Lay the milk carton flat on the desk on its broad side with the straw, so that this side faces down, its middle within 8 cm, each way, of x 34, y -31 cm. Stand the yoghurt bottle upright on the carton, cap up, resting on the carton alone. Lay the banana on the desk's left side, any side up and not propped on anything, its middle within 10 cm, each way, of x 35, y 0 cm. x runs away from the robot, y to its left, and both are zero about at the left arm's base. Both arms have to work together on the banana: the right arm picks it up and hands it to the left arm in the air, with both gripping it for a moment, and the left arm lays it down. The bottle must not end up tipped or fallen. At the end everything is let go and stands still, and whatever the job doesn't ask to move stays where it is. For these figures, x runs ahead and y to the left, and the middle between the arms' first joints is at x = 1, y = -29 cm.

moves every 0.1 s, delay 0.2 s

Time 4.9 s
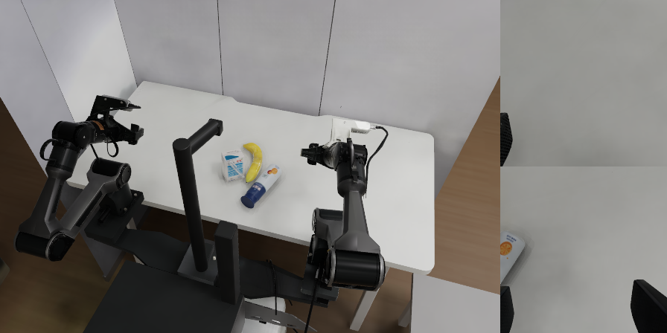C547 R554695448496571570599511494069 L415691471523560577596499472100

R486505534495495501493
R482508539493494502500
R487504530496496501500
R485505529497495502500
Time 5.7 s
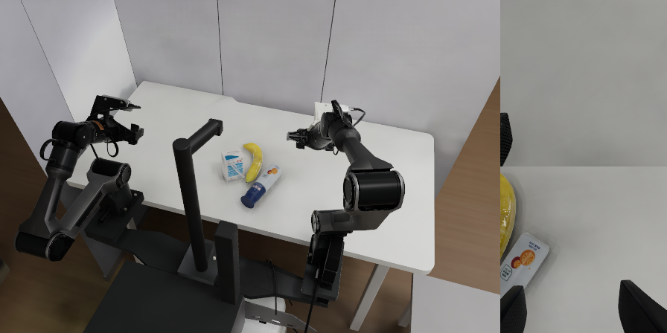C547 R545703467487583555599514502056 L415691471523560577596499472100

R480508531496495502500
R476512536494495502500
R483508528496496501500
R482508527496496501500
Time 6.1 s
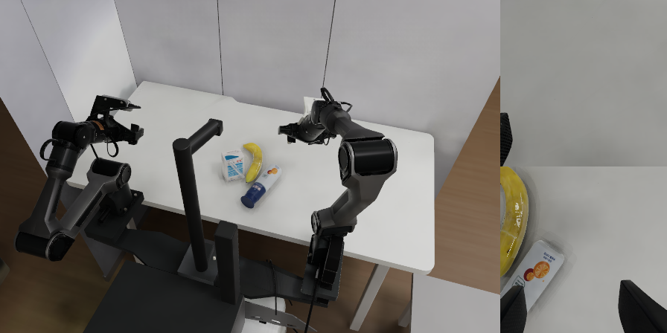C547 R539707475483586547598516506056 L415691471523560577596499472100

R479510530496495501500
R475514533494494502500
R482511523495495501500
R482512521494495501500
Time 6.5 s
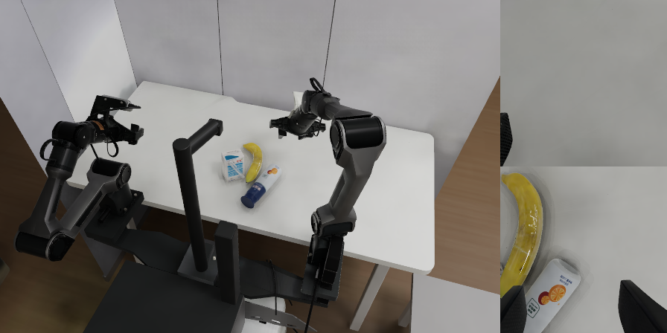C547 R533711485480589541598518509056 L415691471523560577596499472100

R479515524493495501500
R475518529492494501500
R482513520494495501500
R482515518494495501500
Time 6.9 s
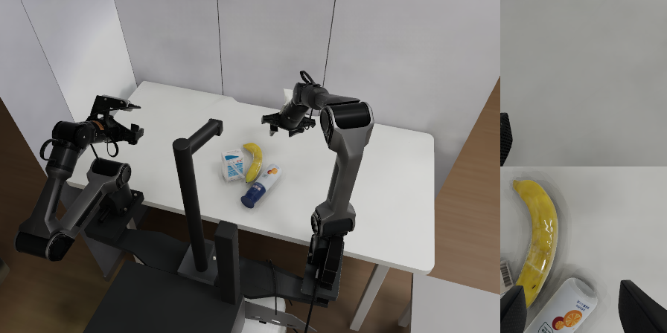C547 R526716493477591533597520513056 L415691471523560577596499472100

R482518518493494502500
R480519519492494502500
R483518515492494501500
R488511509495496501500
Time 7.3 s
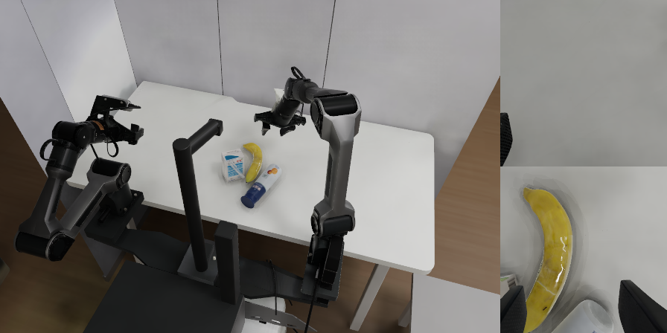C547 R521722500474593525596523516056 L415691471523560577596499472100

R491510504496496501500
R493510502495496501500
R493510501495495501500
R494510500495496501500
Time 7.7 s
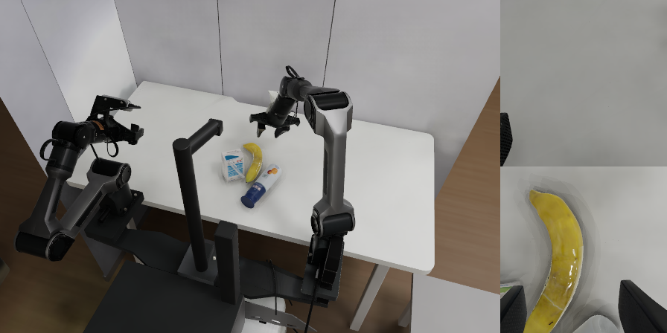C547 R517727503472594518595525518056 L415691471523560577596499472100

R495508501496497501500
R496507501497497501500
R496507501497497500500
R496507501497497500500
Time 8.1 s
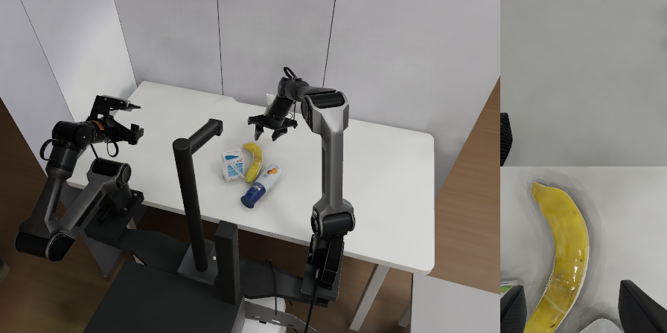C547 R515731503471595512594526520056 L415691471523560577596499472100

R497505501497498500500
R498502501
hold
R498499500
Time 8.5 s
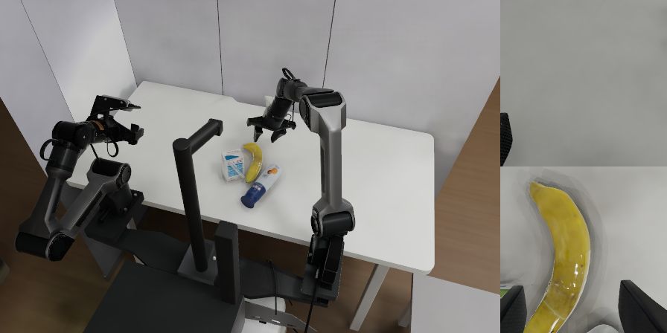C547 R515733504471595509594527520056 L415691471523560577596499472100

hold
hold
R495511502498497500500
R492523504496496500500
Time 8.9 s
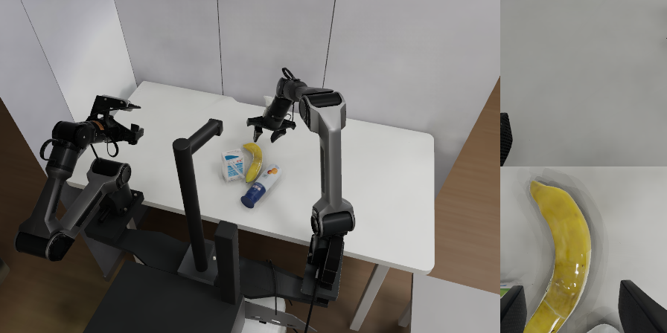C547 R515733504471595509594527520056 L415691471523560577596499472100

R490530504494496499500
R490529503494497499500
R492522502495497499500
R494517502496498499500
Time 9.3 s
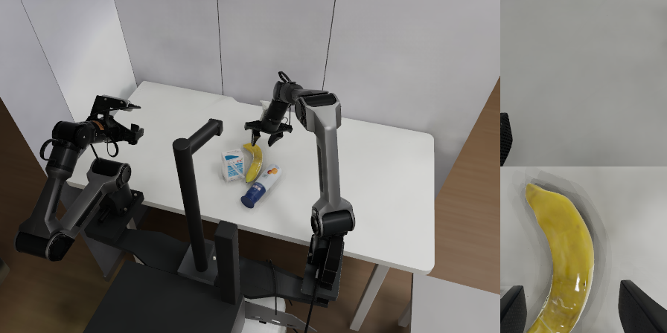C547 R512740505471596503593528523056 L415691471523560577596499472100

R495514502497498500500
R496512501498498500500
R497510501498498500500
R498505500
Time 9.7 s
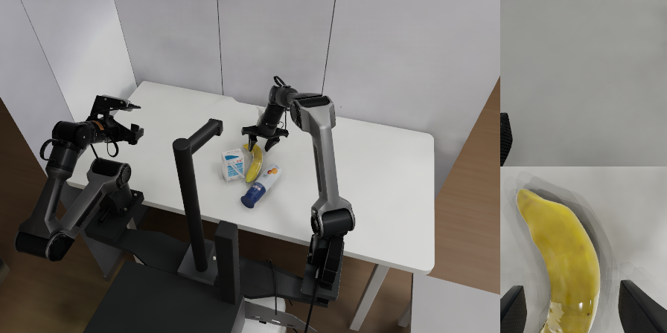C547 R510747506472596498593528524056 L415691471523560577596499472100

R498505500
R497505500498499500500
R497507501
R496507501
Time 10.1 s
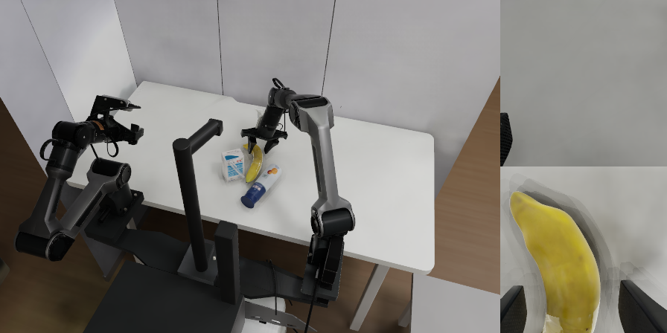C547 R510749506472596496593528524056 L415691471523560577596499472100

R498505500
R499502500
R499500500499500500494
R499499500500500500494
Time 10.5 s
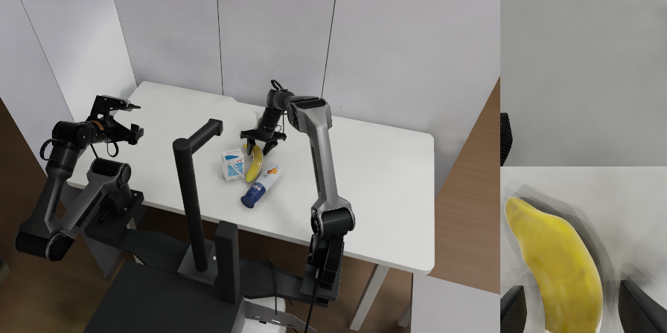C547 R509751506472596494593528525056 L415691471523560577596499472100

R499500500500500500488
R500500499500500500488
R500500499500500500488
R500500500500500500488
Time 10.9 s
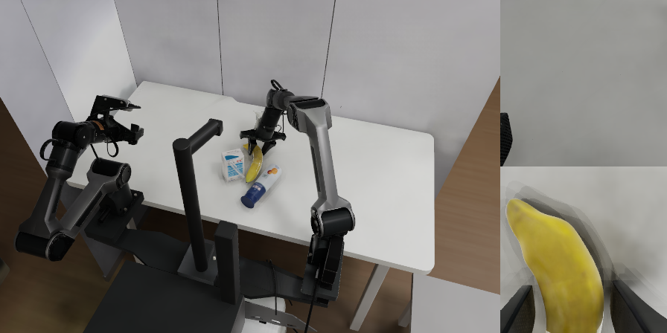C547 R509751506472596494593529525043 L415691471523560577596499472100

R500500500500500500488
R500500500500500500488
R500500500500500500488
R500500500500500499488
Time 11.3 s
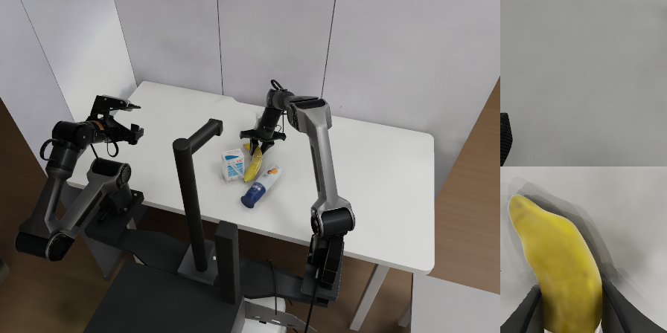C547 R509751506472596494593529525032 L415691471523560577596499472100

R500500500500500500494
R500500500500500500494
R501500500500500500494
R501500500500500500504
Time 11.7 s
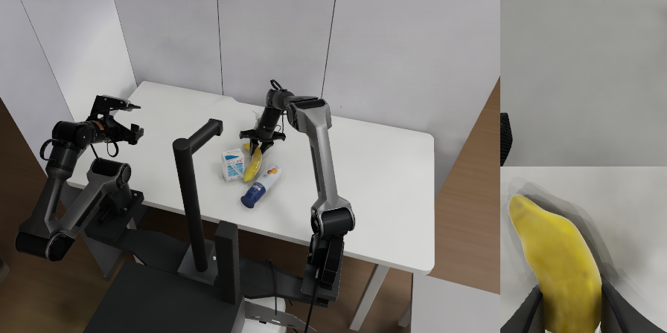C547 R508751506472596494593529525030 L415691471523560577596499472100

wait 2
R501486499 L506507511501504500494
R502472499499499500500 L513514522501508500494
R510463503 L520519530502510501488
R518460509 L524519532503510500488
R522466512502501500500 L523516529503509500488
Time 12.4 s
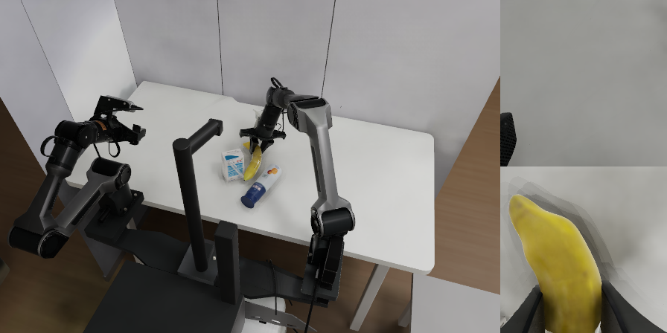C547 R508748505472596493592529525031 L417694475527560576594500467093

R523476523504506499500 L526516526503510500488
R521485533506509499500 L528517525503509501491
R518490535506511499500 L527515522504508501500
R510496536504514500500 L529516520504509500500
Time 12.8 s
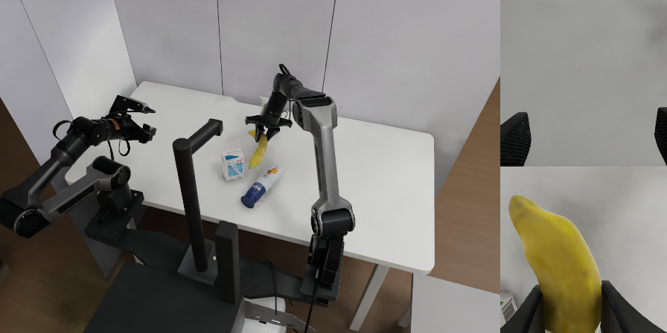C547 R514738511471596496593529524031 L425701484534559573590503456075

R503499536503517500500 L532517519504510501500
R500500528502515500500 L527513515504508500500
R490498520501517500500 L528513514504509500500
R481496515500519500500 L530516515503511500500
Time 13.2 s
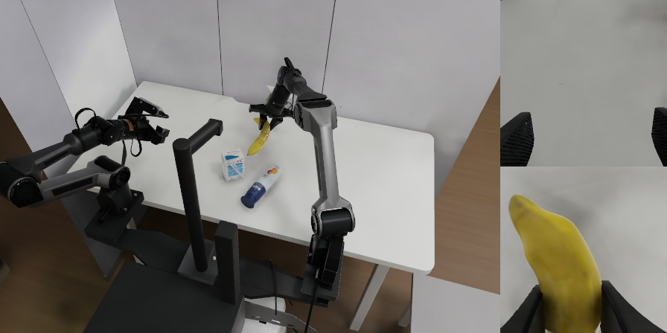C547 R516736523471595506595529510031 L433707490540558571584506447073

R468494507499521501500 L532517516502514500500
R460492499498523502500 L527511518504512500500
R472494498498516501500 L521509512501512498500
R486495502500509500500 L513506505499509498500
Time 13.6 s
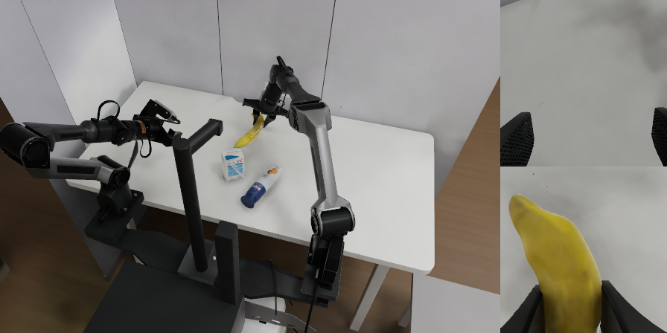C547 R510736526472596510595529490031 L442713495547557567577510437073

R483494500501510500500 L514508505497512498500
R474495496500515501500 L516509511497515499500
R474496496499514501500 L515505511499513498500
R469494493499515501500 L514504511499515497500
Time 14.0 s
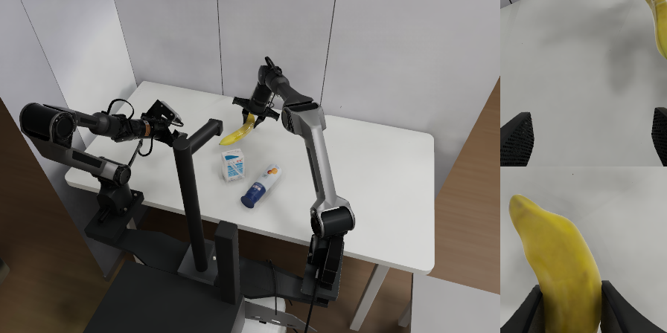C547 R502735525474596511593528476031 L446716498554558561569511429073

R470494493500515501500 L511505512498516497500
R473494495500515501500 L509504511499515498500
R475494496501513502500 L509503508499515498500
R480494498501511501500 L508503506499513498500
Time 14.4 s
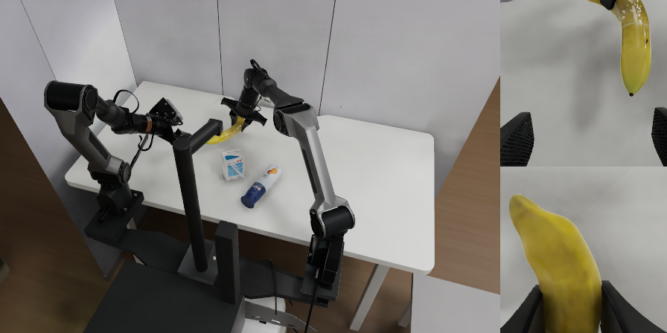C547 R492734521475596512587527460031 L450720502564559549557507418073

R483495500502510501500 L507503505498511498500
R486495501502508501500 L506503504498509498500
R489496501502507501500 L505502503499508498500
R492496502502505501500 L504501502499505498500
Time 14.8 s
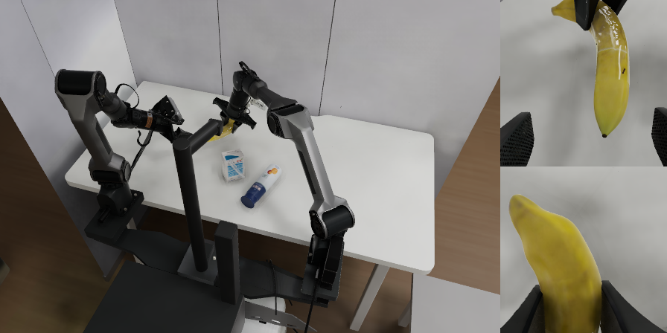C547 R485734519476596514582527449031 L452721504571559539545504411073

R495497504502503500500 L505502502499506498500
R498497505 L506503502499508498500
R499497505 L507504503499509498500
R500498503 L508503503498509498500
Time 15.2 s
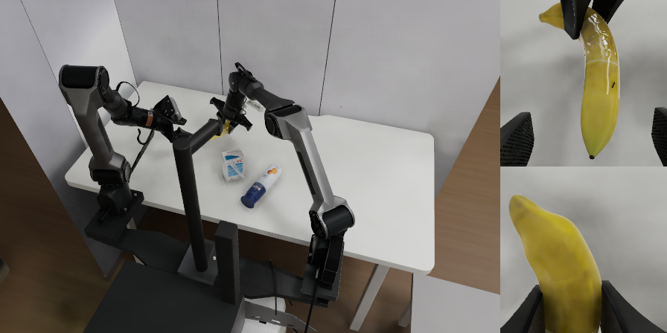C547 R483733518476596515579528445031 L454722505574558533539502408073

R500498502 L505501502499506499500
R500499502 L503500501499503499500
R499499501
hold
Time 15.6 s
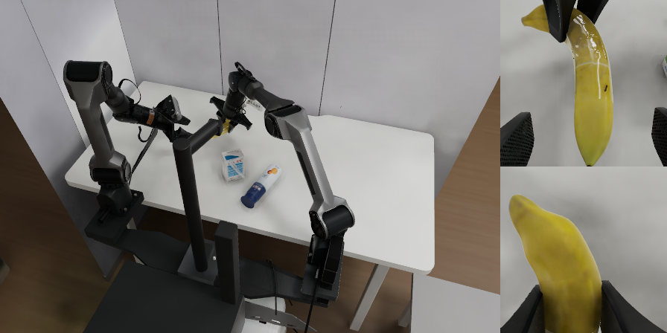C547 R483733519477596516579528445031 L455723505577558526530502405073

hold
hold
hold
hold
hold
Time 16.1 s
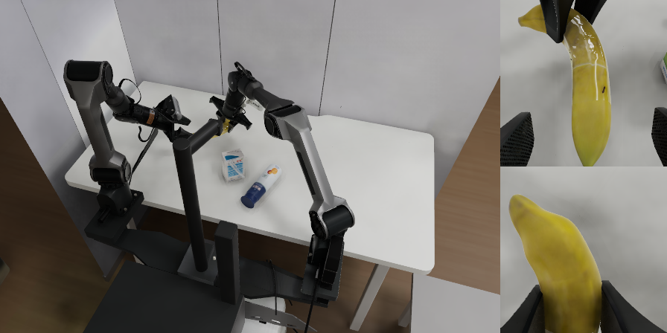C547 R482733519477596516579528445031 L455723505578558525530501405073

hold
L510506503499500500500
L517511505498501500500
L518512506
L516512508499500501500
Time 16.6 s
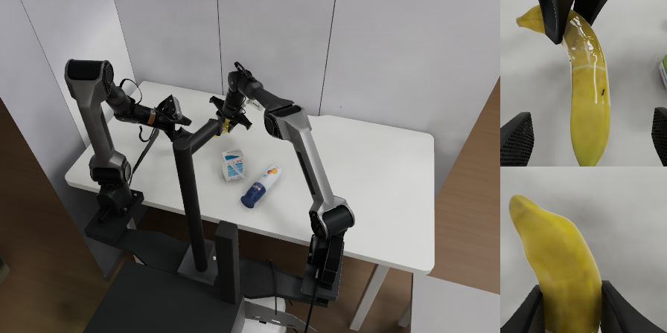C547 R482733519477596516579528445031 L457724506579557523530498404073

L513511507
L512510506
L510509505
L506506504
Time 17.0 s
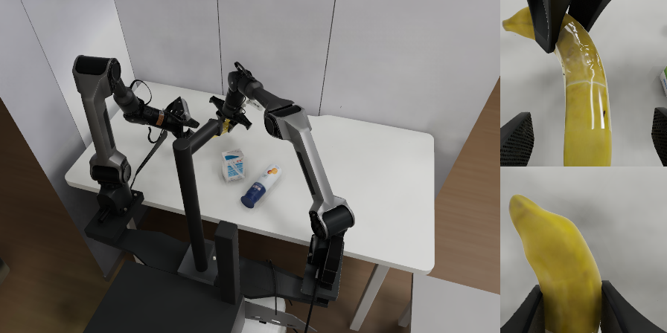C547 R482733519477596516579528445031 L463728507579557521529495404073

L505505504500500502500
L505505504
L506506504
L507507503
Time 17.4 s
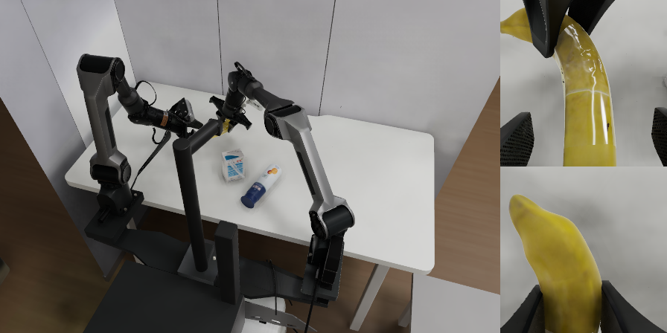C547 R482733519477596517579528445031 L465729508579558521528496404073

L505506503
L503504502500499501494
L501502502500499501494
L500502501501499501488
